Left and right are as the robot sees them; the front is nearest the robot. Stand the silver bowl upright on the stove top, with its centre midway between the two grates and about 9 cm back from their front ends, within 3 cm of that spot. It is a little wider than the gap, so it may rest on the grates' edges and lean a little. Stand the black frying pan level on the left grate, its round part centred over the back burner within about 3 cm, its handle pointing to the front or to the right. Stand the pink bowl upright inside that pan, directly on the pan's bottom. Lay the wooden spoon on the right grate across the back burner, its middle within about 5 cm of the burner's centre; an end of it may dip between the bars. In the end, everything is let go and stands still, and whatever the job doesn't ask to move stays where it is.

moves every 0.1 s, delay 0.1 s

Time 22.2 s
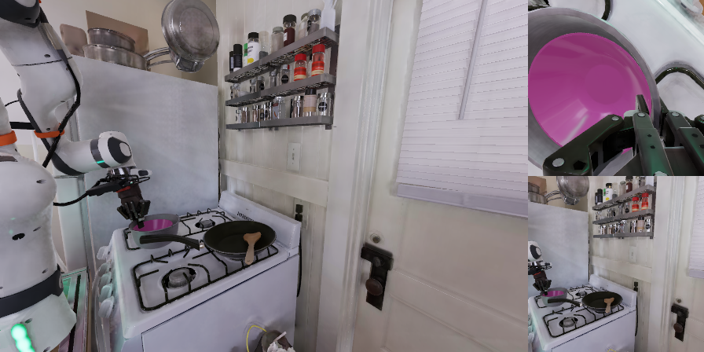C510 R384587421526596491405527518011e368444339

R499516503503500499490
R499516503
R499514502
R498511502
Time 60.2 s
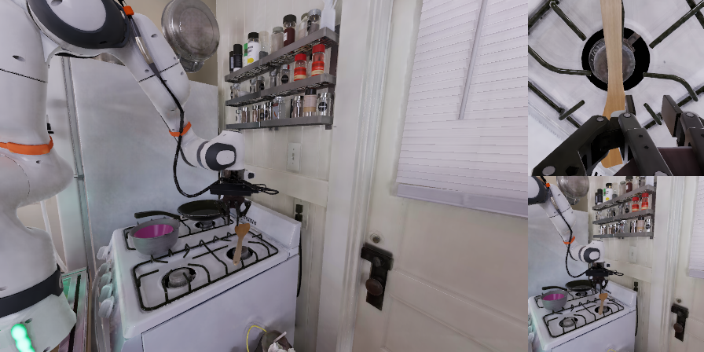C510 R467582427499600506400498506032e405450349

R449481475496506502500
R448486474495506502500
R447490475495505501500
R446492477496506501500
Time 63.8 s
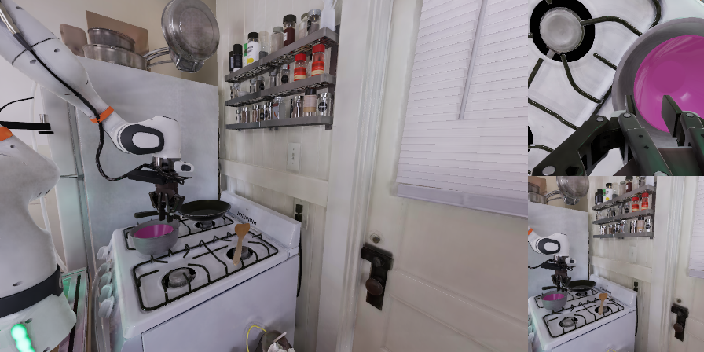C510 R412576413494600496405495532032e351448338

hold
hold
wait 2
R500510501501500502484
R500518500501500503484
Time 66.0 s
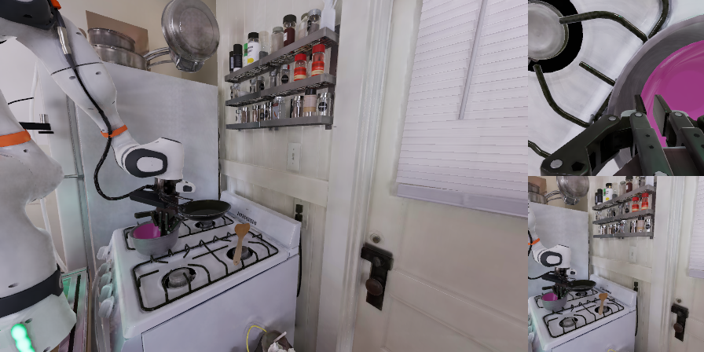C510 R410593413488599497406490531016e370444347

R503503501500500497500
R504502501500500497500
R504502501500500497500
R503502500
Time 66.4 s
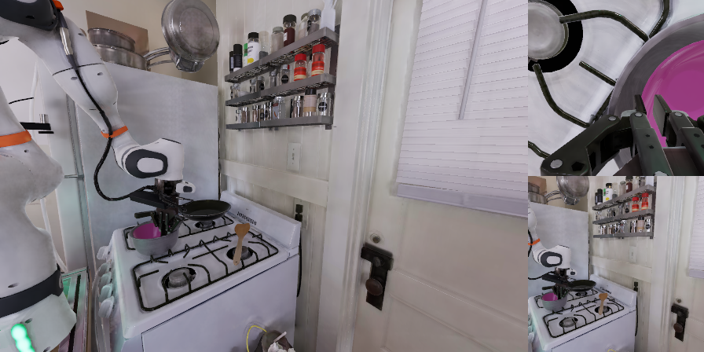C510 R411593414489599497405491531016e371444348

R501502499
R501501499
hold
hold
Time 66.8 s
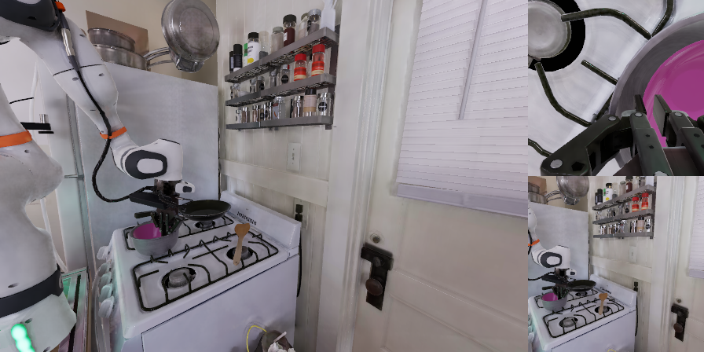C510 R411594414491600497405492531016e371444348

hold
R500500500500500500484
R500500500500500500484
R500500500500500500487
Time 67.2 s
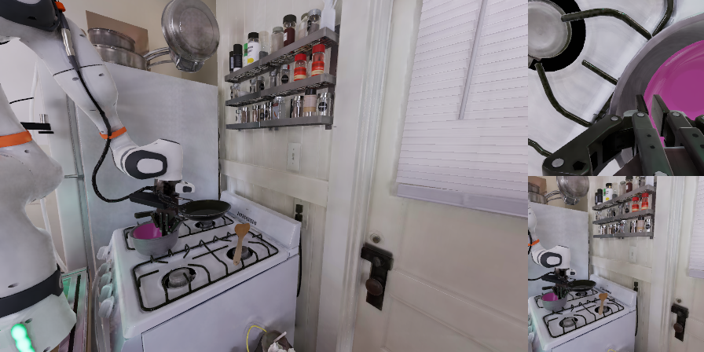C510 R411594414491600497405492531010e371444348

R500500499500500500490
R500500499500500500490
R500500499500500500490
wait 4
R500497499502501508490
R500493499504501515490
R500490500507501522490
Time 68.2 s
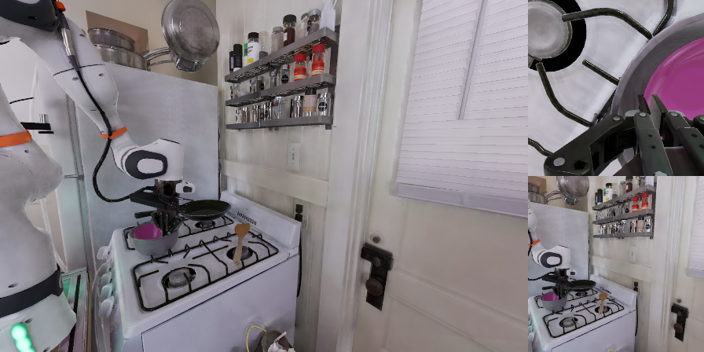C510 R412594413488599498406489532009e372444348

R498488503508501526491
R497483507508500523492
R496480509507499518493
R497469510506499512493
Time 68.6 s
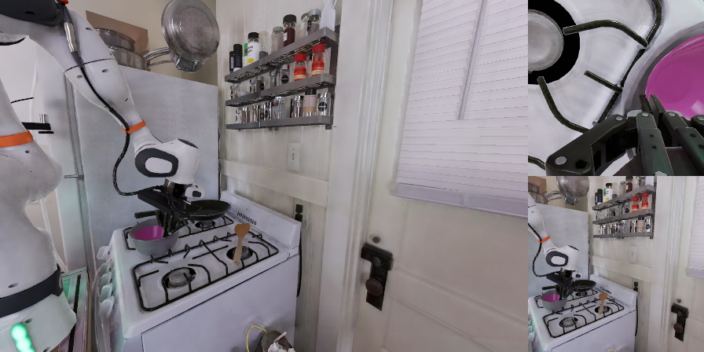C510 R412591411471596503410471533006e375444347

R498459510504499508495
R498450514504502505495
R498443518504506502495
R498443524503509501495
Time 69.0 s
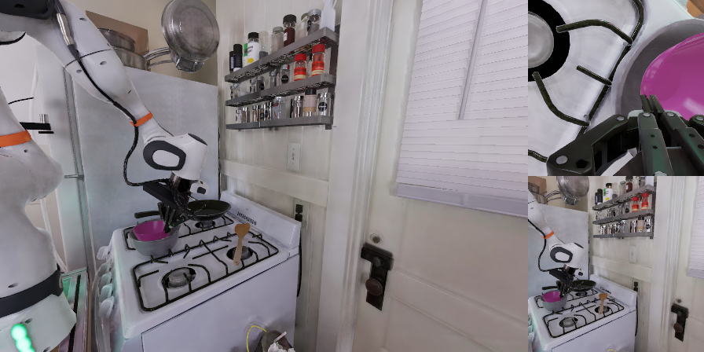C510 R413583412463593505413464533004e373444345

R497446528503511500495
R499456537503512501495
R500466544503513502495
R502478550502513503495
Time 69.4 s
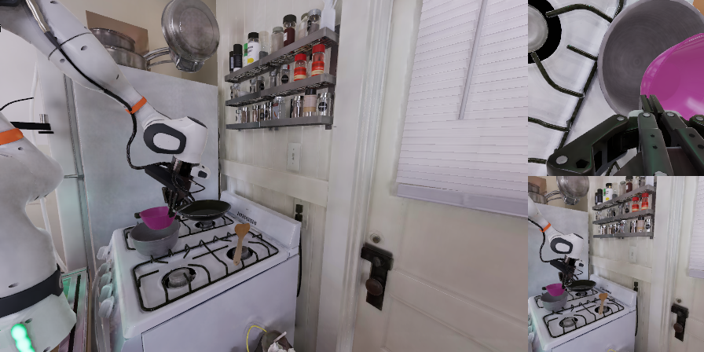C510 R415571418467594510416466542004e365444342

R504487554502513504495
R507494557502513504495
R510498558503513504495
R512500558502512503495
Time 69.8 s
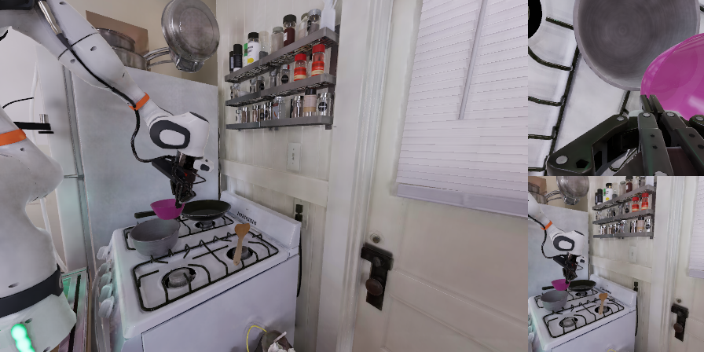C510 R417568430469594515422466553004e369444344

R514501557502512503495
R514500558501512503495
R514500558501512503495
R515500558501512503495
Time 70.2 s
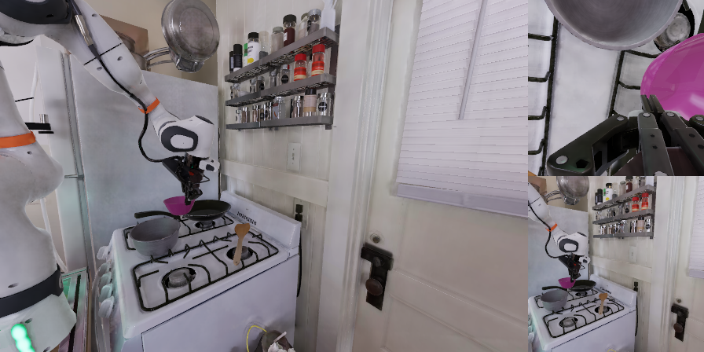C510 R422570445472594519431466564004e382445349

R515501558502512503495
R514503557502512503495
R512506557502512503495
R511511556501509503495
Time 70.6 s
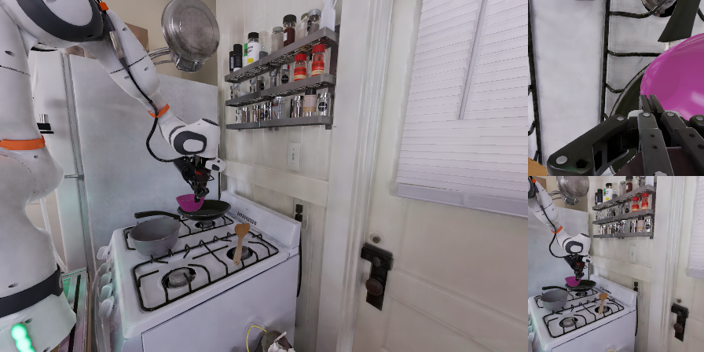C510 R427571458475594523440466572004e394448354

R510514553501506503495
R508512541501503503495
R508513536501502503495
R508512531
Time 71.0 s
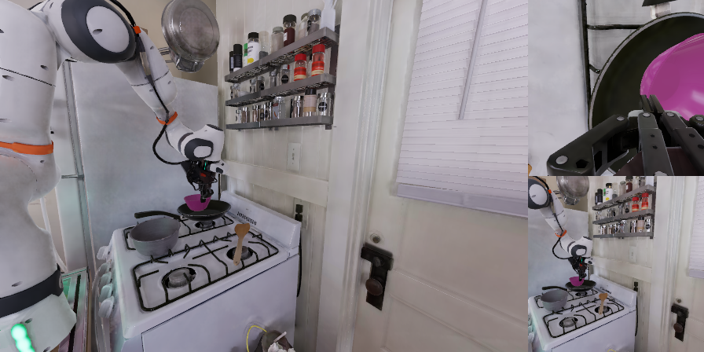C510 R429576469475594525444465575004e405452360

R507511529
R506509527
R504506522
R504504520
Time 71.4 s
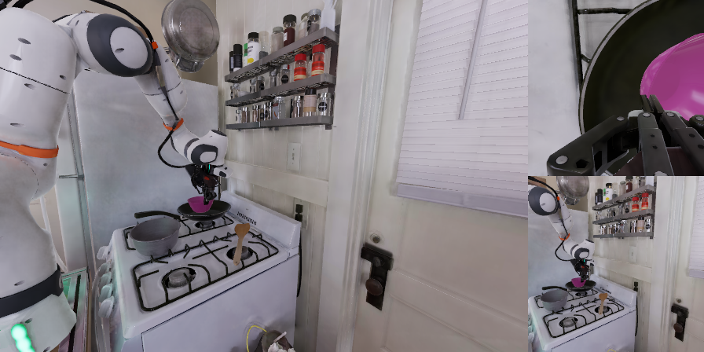C510 R431580474474593525444464575004e410456363

R504503518
R505503517
R504504517
R504504516
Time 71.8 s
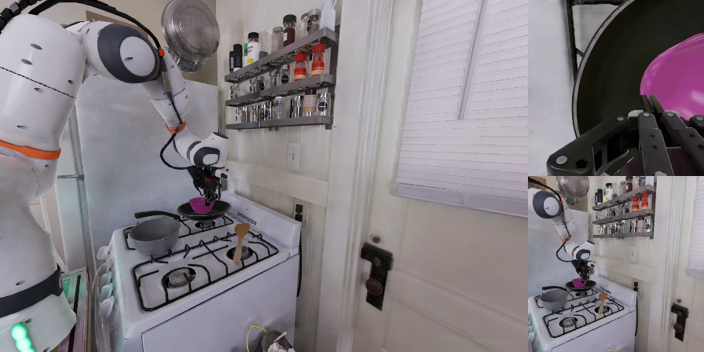C510 R431581476474593525445464575004e413458365

R504504516
R504502514
R503500512
R503498511
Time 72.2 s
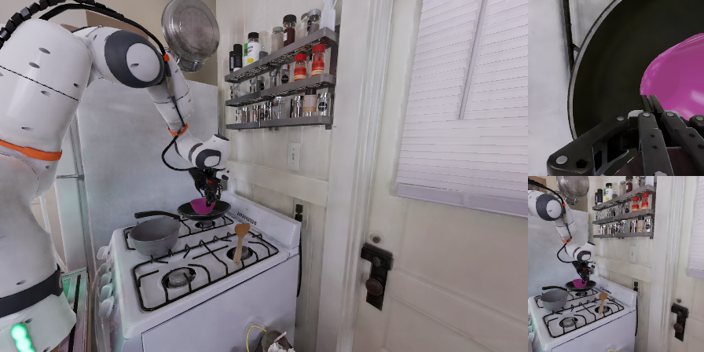C510 R432583478474593525445464575004e414460367

R502497509
R502497509
R502497509
R502497507
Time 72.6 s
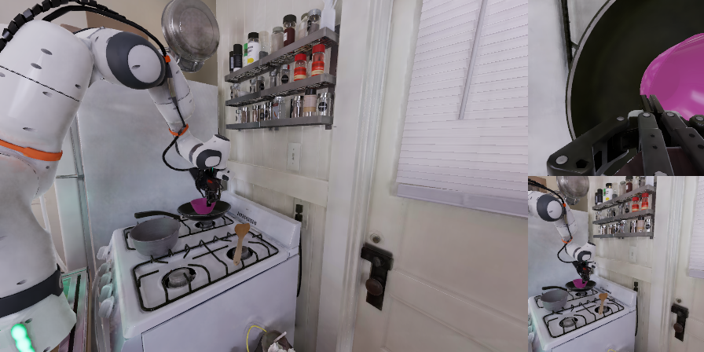C510 R432583478474593526445464575004e414460367

R501499505
hold
hold
R499500498
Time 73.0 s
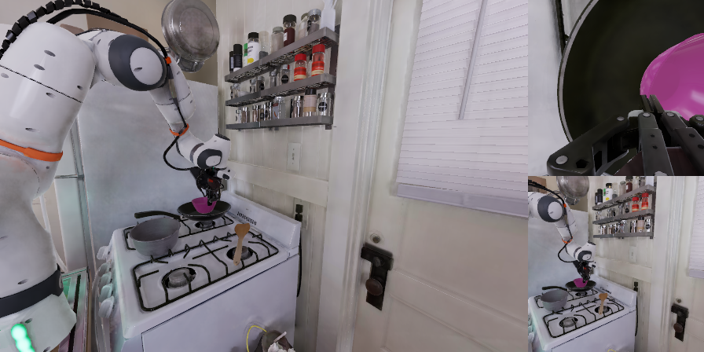C510 R433583481475593526445464575004e415461368

R499499498
R499499498
R499498498
R499499498
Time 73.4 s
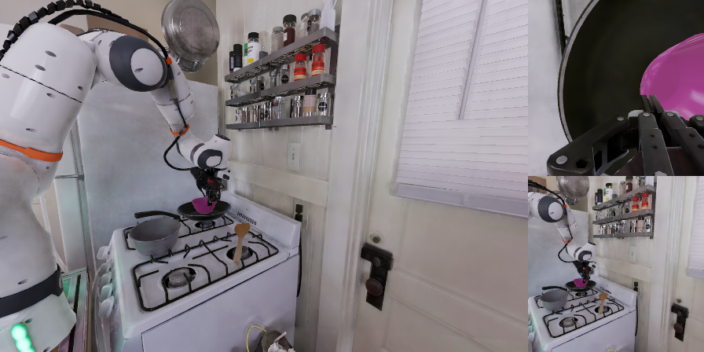C510 R432583480474593526445464575004e415461368

R500499498
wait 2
R500503499501501500495
R500506499501502501495
R500509499502503501495
R500510499502503501495
R499511500503504501495
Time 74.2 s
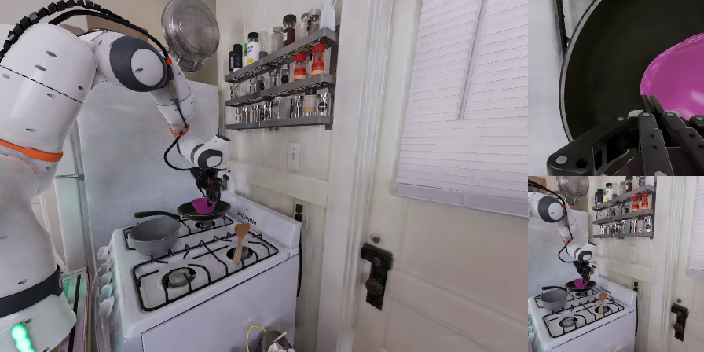C510 R432583480474593525445464576004e415461369

R499512501503505501495
R499513501503505501495
R499511501503505501495
R500509501503504501495
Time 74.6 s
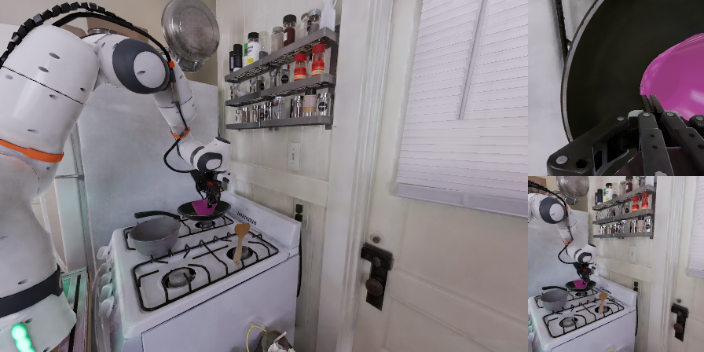C510 R432586480474593526447463577004e416462369

R499506501503503501495
R499506501503503501495
R499506501503503501495
R499506501503503501495
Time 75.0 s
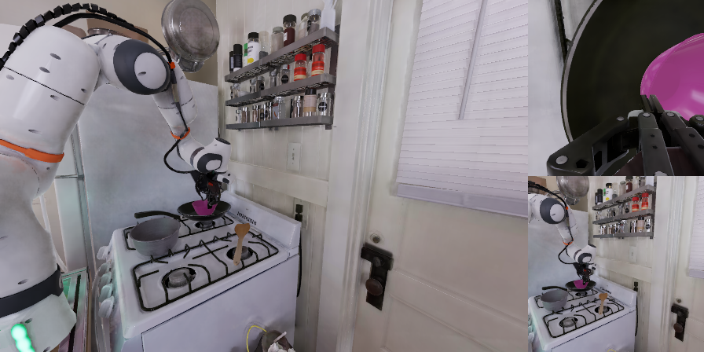C510 R433586480474593527448463577004e416462369

R498505499
R498505498
R497505498
R497504497
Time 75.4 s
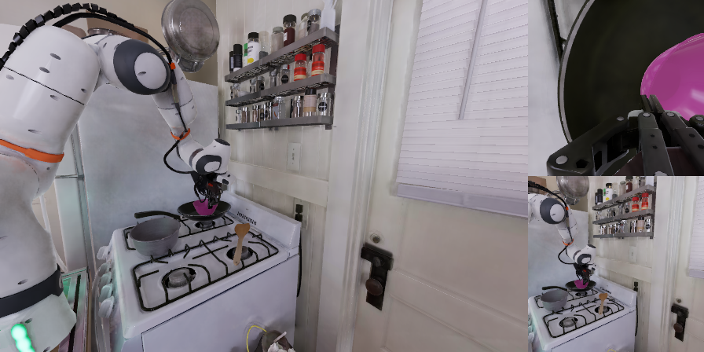C510 R433587481474592530451461578004e416462369

R497504497
R497504497
R497504497
R497504497
R497504497500498500531
R497504497500498500531
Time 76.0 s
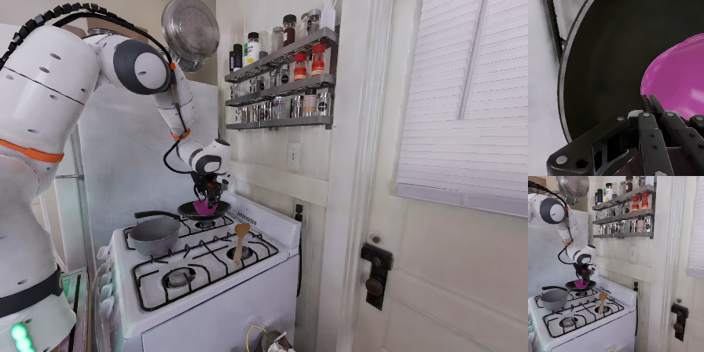C510 R433587481474592530451461578005e416462369

R498504498500498500530
R500500501501498500521
R502496503501499499513
R503494503
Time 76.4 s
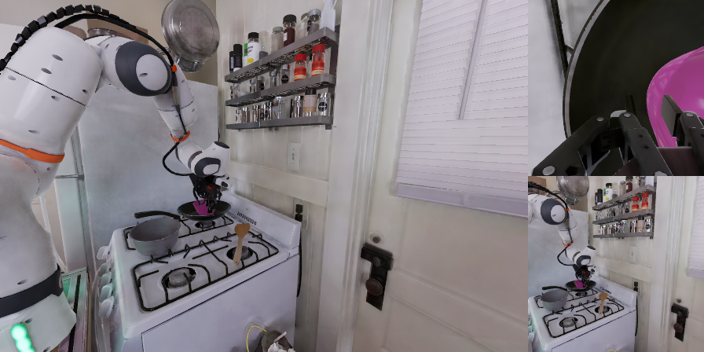C510 R432589479474592529450461577036e417463369

R501494503
R501494502
R501495502
R501496500
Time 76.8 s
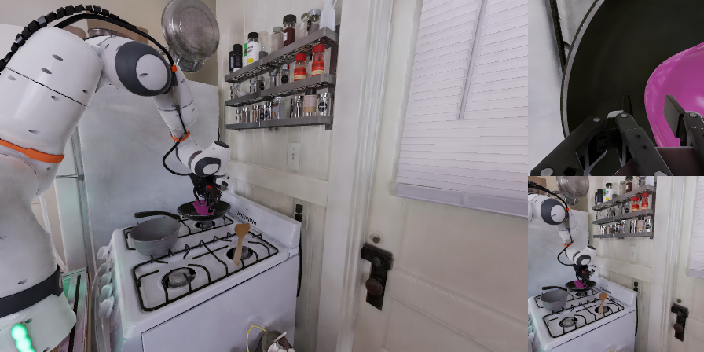C510 R432588480474592530450461577036e417463369

R501497499
R500498498
R499499498
R502491495
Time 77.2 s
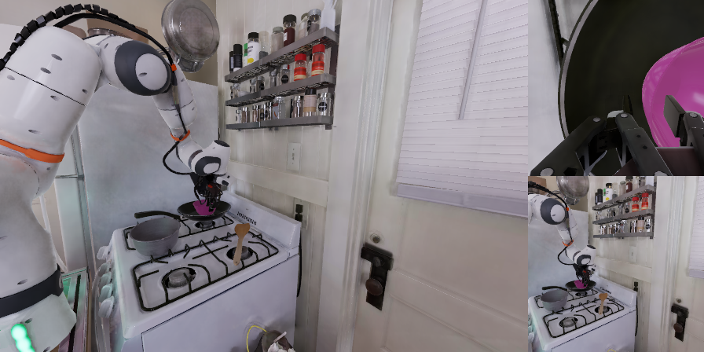C510 R433588481475592531449460577036e417462369

R504482492
R507471488
R508463485
R509459483
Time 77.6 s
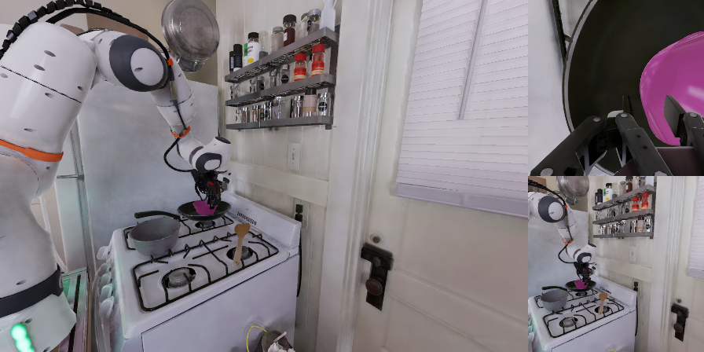C510 R434583480475592531450460577036e415460367

R509458482
R507463482
R505469484
R501481488
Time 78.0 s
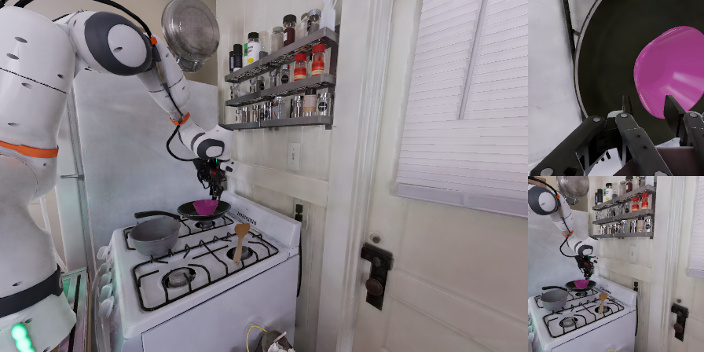C510 R438569476475592531450461577036e410455361

R499492491
R497499494
R497503495
R497504495
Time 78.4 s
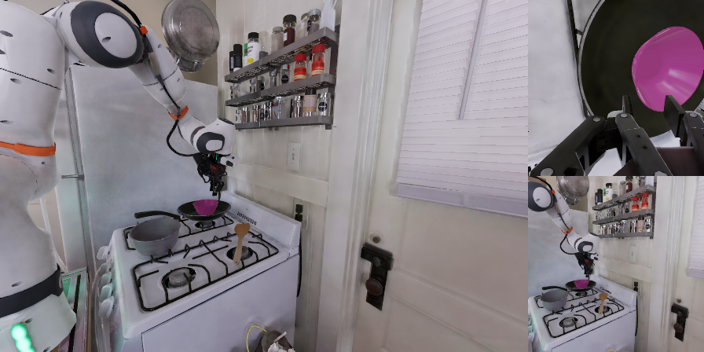C510 R439566475475592530450461577036e407453360

R497503495
R498502496
R499501497
hold
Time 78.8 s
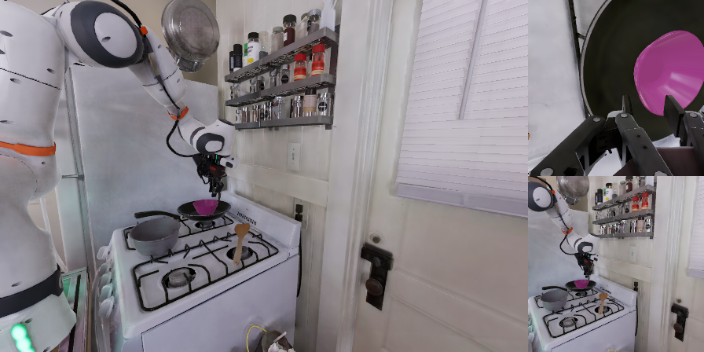C510 R438567474474592530450461577036e407453359

hold
hold
hold
hold
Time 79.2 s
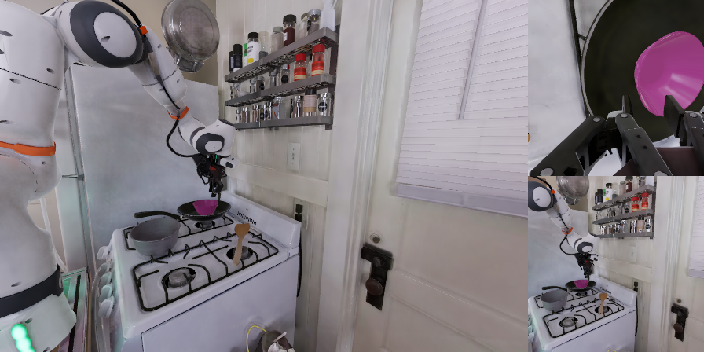C510 R438567473474592530450461577036e407453359

hold
hold
hold
hold
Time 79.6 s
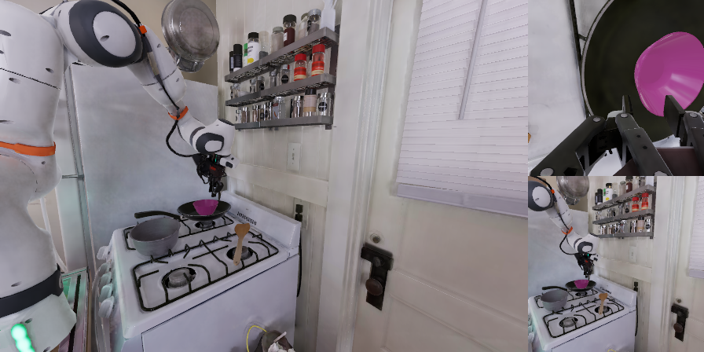C510 R438567473474592530449461577036e407453359

hold
hold
hold
hold
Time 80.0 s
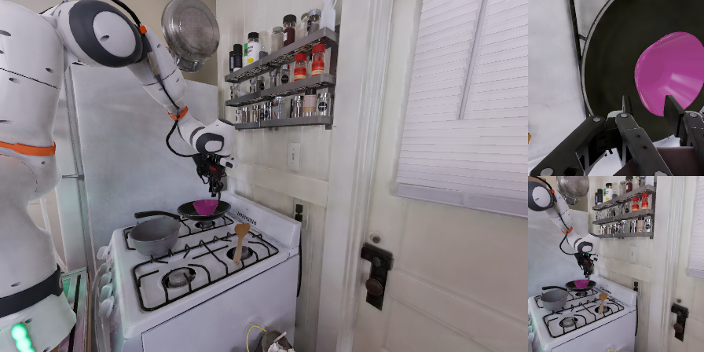C510 R438567473474592530450461577036e407453359

done
